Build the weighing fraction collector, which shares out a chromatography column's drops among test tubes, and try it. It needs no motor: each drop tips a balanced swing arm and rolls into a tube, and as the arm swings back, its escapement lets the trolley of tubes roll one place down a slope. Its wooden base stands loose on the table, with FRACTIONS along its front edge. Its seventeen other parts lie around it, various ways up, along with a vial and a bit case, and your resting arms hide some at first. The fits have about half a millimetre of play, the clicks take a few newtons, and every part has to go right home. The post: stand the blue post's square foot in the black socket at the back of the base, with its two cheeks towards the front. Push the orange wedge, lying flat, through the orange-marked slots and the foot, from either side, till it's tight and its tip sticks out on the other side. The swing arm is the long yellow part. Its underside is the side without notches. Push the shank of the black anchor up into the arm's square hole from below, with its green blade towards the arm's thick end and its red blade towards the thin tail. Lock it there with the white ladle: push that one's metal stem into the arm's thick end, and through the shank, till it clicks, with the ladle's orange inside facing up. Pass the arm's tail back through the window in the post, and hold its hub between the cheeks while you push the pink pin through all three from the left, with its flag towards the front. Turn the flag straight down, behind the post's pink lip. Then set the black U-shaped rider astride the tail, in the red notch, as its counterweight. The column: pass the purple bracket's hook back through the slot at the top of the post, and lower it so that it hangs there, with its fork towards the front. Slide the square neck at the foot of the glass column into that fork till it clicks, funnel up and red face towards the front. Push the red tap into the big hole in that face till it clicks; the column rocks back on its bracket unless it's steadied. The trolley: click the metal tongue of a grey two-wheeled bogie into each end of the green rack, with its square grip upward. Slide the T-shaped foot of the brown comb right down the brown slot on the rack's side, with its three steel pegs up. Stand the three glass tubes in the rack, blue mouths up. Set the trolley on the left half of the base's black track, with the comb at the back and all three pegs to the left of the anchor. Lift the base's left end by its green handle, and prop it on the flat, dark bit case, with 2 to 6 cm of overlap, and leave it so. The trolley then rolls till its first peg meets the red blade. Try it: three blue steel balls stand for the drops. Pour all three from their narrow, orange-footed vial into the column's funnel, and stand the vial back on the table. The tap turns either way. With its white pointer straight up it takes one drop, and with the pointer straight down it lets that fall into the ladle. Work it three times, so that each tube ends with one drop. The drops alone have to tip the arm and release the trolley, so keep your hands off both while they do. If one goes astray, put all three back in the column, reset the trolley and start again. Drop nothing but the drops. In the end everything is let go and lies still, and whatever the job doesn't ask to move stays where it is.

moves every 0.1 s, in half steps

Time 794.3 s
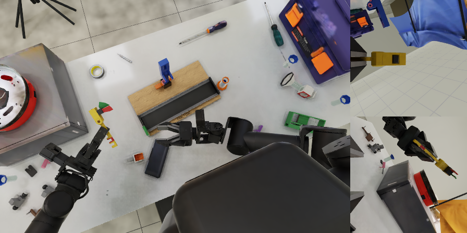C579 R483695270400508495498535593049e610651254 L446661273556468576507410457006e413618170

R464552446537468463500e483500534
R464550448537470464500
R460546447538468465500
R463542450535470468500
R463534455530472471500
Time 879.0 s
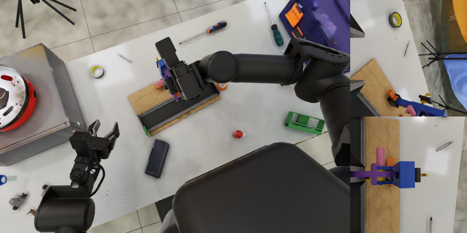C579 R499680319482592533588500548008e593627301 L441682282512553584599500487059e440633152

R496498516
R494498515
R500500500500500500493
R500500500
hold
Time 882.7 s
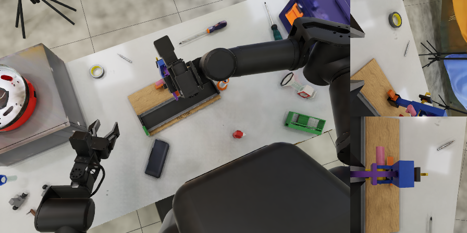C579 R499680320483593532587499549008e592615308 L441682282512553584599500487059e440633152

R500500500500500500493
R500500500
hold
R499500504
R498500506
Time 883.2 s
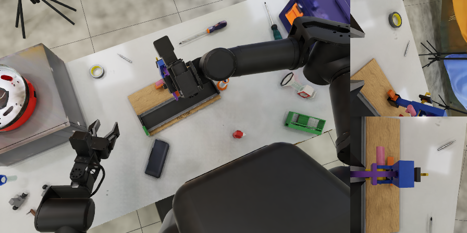C579 R499680320483593532587499549008e592614308 L441682282512553584599500487059e440633152

R495500507
R497498508
R497498508
R497498508
R498498506
R498498506
R498498506
R498498506
R498498506
R500496500
R504496495
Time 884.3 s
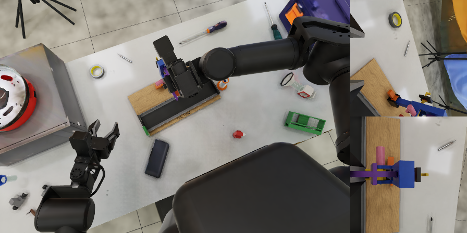C579 R499680320483593532587499549008e592614308 L441682282512553584599500487059e440633152

R504496495
R505498493
R506500489e504484506
R503502491e502484507
R503500497
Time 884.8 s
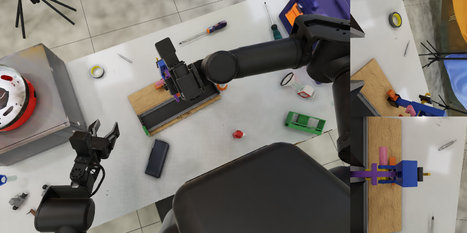C579 R500680318483593532588499548008e593612309 L441682282512553584599500487059e440633152

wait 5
R497500501
R497500503
R498500506e493482508
R496500505e492478510
R495498507
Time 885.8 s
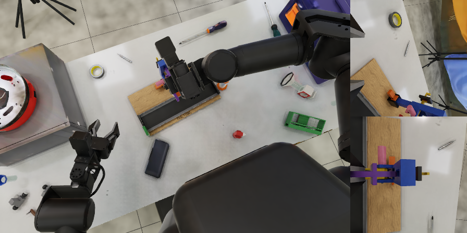C579 R499680319483593532588499548008e592610310 L441682282512553584599500487059e440633152

R494500504
R493500506
R492500510
R491500512e488482508
R492500516e488480508
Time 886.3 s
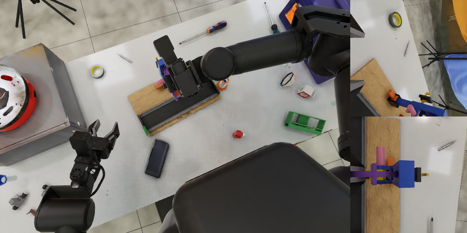C579 R498681320483594531587499549008e591608310 L441682282512553584599500487059e440633152

R500500500500500500493
R500500500
hold
R498500506
R497498508
R495498509
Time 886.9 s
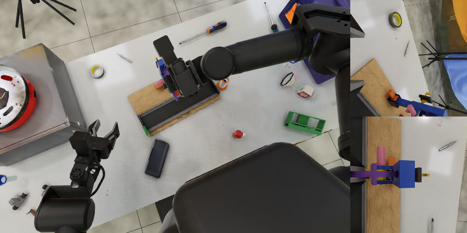C579 R499681320483594530587499549008e590607311 L441682282512553584599500487059e440633152

R495498509
R497498509
R497498508
R497498508
R497498508
R495496507
R495496507
R497498508
R499496502
R503496497
R503496497
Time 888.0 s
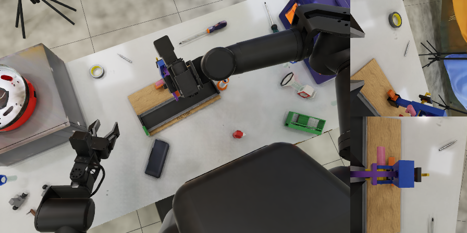C579 R499680319483594531587499549008e590607311 L441682282512553584599500487059e440633152

R504498495
R505500491
R503500492e501492503
Re499490504
hold
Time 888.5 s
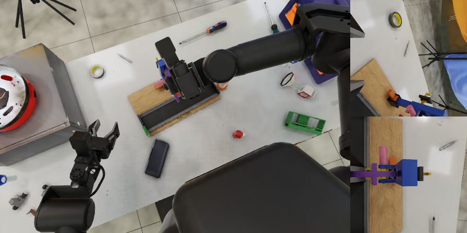C579 R500680318483594531587499548008e591606311 L441682282512553584599500487059e440633152

hold
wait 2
R496502499503500499493
R496506499
R496504500
R499504504
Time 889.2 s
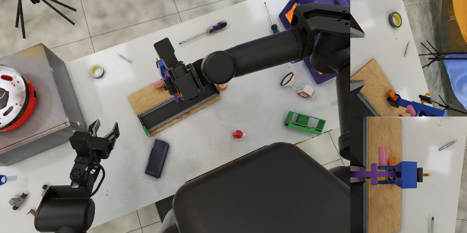C579 R499680318484593532587499548008e590606311 L441682282512553584599500487059e440633152

R499502504
R499502504e494486504
R496502505e493484506
R497498508
R496498511
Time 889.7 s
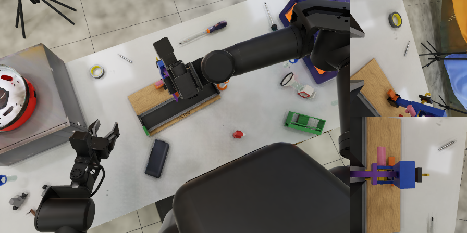C579 R499681319484593532587498549008e589604312 L441682282512553584599500487059e440633152

R493500514
R493498514
R500500500
R500500500500500500493
hold
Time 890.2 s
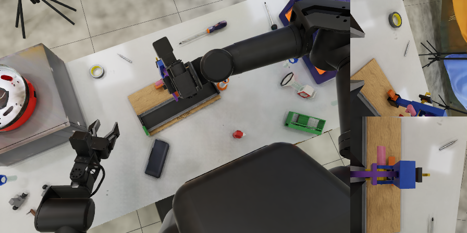C579 R499681319484594531587498549008e589604312 L441682282512553584599500487059e440633152

R498498506
R495498507
R495498509
R495496507
R495496507
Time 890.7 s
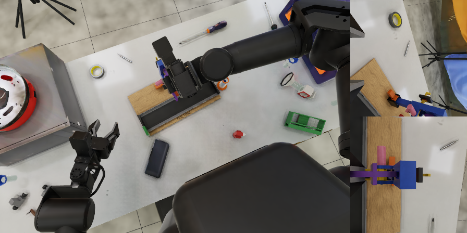C579 R498682319485594531587498549008e588604312 L441682282512553584599500487059e440633152

R495496507
R495496507
R496496505
R498496506
R496496505
R496496505
R499496502
R503496497
R504496495
R505498493
R506500489
R505502493
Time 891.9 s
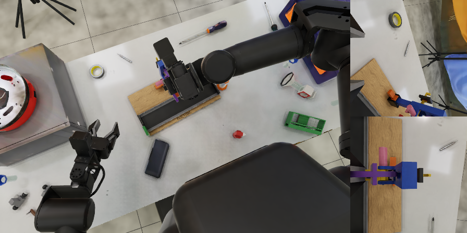C579 R499681318484593532587498549008e589604312 L441682282512553584599500487059e440633152

R503502497e499492502
Re499492502
hold
hold
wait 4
L521510512503506499500
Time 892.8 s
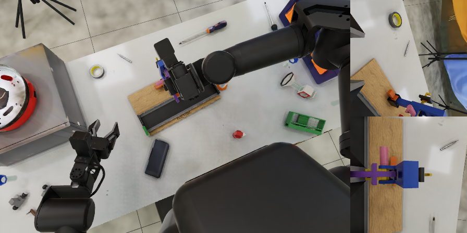C579 R499681318484593532587498549008e589603312 L442682282512553584599500486059e440634153

L542518524505514498500
L556524533505518498500
L557526536505520498500
L559526537505520498500
L535516521504512500500
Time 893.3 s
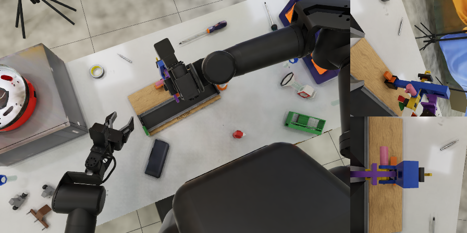C579 R499681318484594532587498549008e589603312 L455688290526549583596499471059e439639161

L539514523505512498500
L550522531505516498500
L557526536505518498500
L536516524505512498500
L531512520503510497500
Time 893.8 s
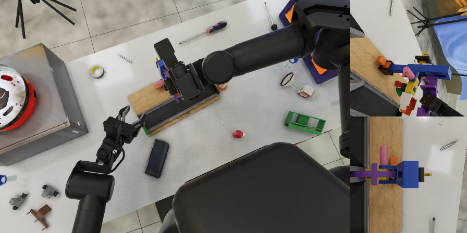C579 R499681318484594532587498549008e589603312 L466693296537545581591498460059e439644168

L533514521503510499500
L533512521504510500500
L526510516503510499500
L520510514503508499500
L513504511
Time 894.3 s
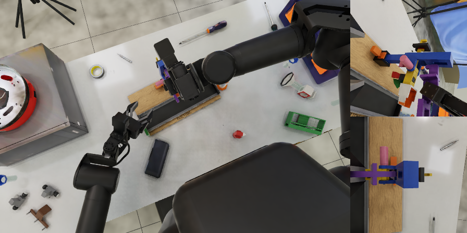C579 R499681318484594532587498549008e589603312 L472696300543542580588499453059e440647173

L512504507
L510504508500504500500
L510506508
L508504507502504501500
L511504506
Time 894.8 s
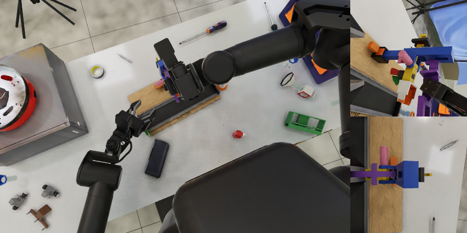C579 R499681318484594532587498549008e589603312 L475697301546542578587499450059e441649176

L510506508503504499500
L507502505
hold
hold
hold
R500498500505500504493
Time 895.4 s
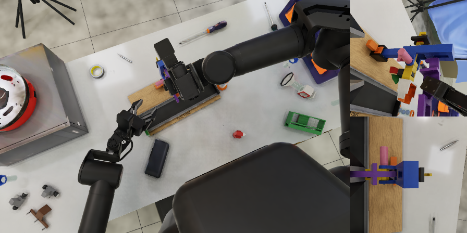C579 R499681318484594532587498549008e589603312 L476698302547541578586499449059e442649177

R501496498511500506493
R505498498512500507493
R505498498512502507493
R505498498511502506493
R503498497510500508493
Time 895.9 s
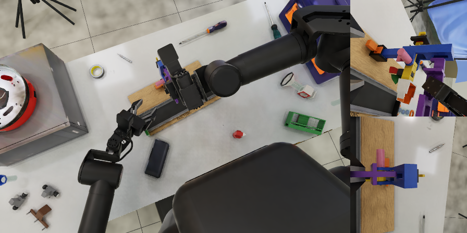C579 R499679318477588543588499548008e592605311 L476697302547541578586499449059e442649177

R504498501507500505493
R504502500e499494502
R503500503e497492503
hold
hold
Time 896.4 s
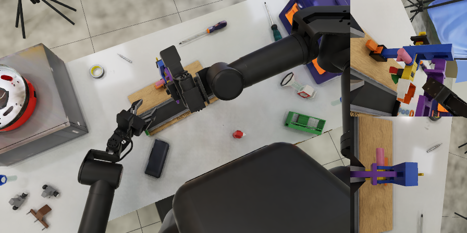C579 R499679318477587544588499548008e593605311 L476697302547541578586499449059e442649177

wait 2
R499500502
R498498506
R498498506
R497500508
R497500508
R497498508
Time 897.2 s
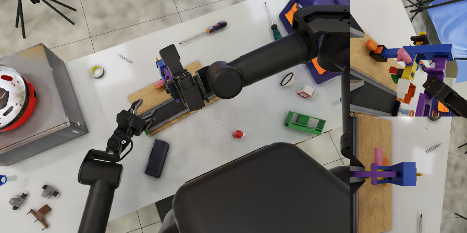C579 R499679318477587544588499548008e592604311 L476697302547541578586499449059e442649177

R495498507e492488505
R495498507e490486505
R499500508
R499500508
R498500506
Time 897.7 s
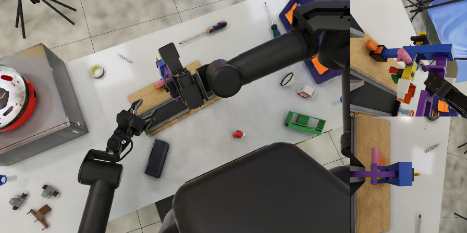C579 R498679320476587544588499548008e591602312 L476697302547541578586499449059e442649177

R496500505
R495500509
R493498514
R493498514
R500500500
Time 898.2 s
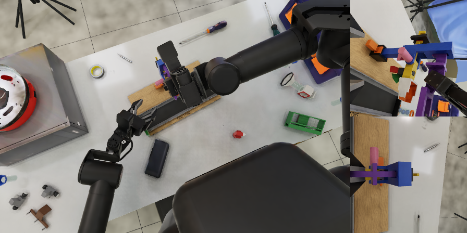C579 R498679321477587544587499548008e590602312 L476697302547541578586499449059e442649177

R500500500
hold
hold
R498500506
R497500508
R498500506
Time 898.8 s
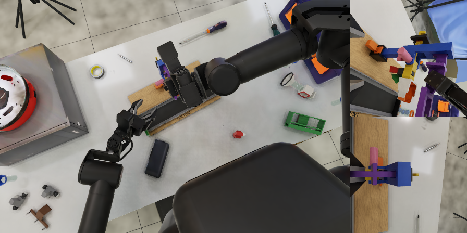C579 R498679321477587544587499548008e591602312 L476697302547541578586499449059e442649177

R499500504
R499500504
R499500504
R499500504
R499500504
R499500504
R499500504
R501496503
R504492500
R502494501
R498496506
R497496508
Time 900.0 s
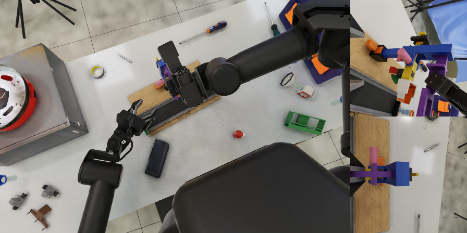C579 R498679321477587544587499548008e591602312 L476697302547541578586499449059e442649177

R497494509
R495496507
R495496509
R495496507e494488504
R496496505e494488504
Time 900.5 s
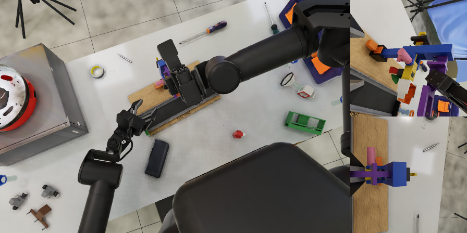C579 R498679322477587544588499548008e590601313 L476697302547541578586499449059e442649177

R499494504
R499496502
R499496504
R499496504
R499496504
R499496504
R499496504
R499496504
R499498504
R496498505
R494498511
R491498512
R491498512
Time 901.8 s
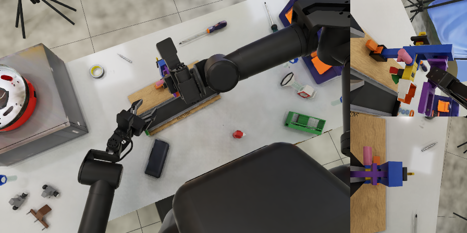C579 R497679323477587544588499548008e589600313 L476697302547541578586499449059e442649177

R491498512
R491498514
R491498514
R493498508
R496498505
